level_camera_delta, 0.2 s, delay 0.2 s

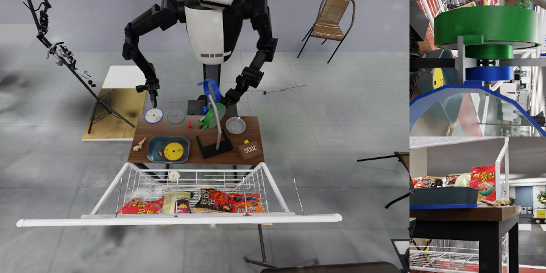R -372 933 730, 19 0 -98, 0 100 1, 26. L 78 785 571, -69 14 -71, -72 0 70, 11. Camera 953, 0 89 46, 100 0 0

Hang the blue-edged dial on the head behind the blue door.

R500498472499501501474 L500500500500500500489
